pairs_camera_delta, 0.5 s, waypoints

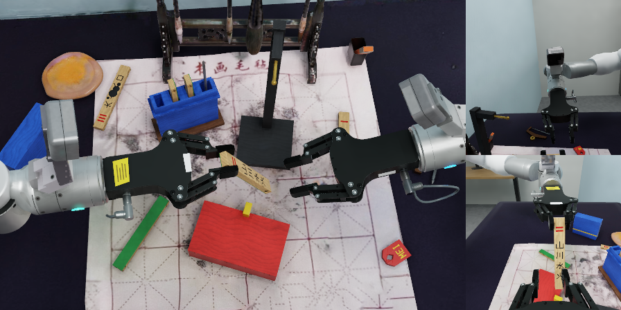R 80 25 642, -95 24 17, -15 -90 41, 30. L -8 7 613, 98 -14 14, 18 90 -40, 18. Camera 808, 0 -41 -91

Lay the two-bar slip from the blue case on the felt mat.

R: position x=+0 y=+0 z=-1 rotation rx=+0.0 ry=+0.1 rz=+0.0 grip=-1 | L: position x=+13 y=+11 z=-7 rotation rx=+0.5 ry=+3.4 rz=-0.3 grip=-18
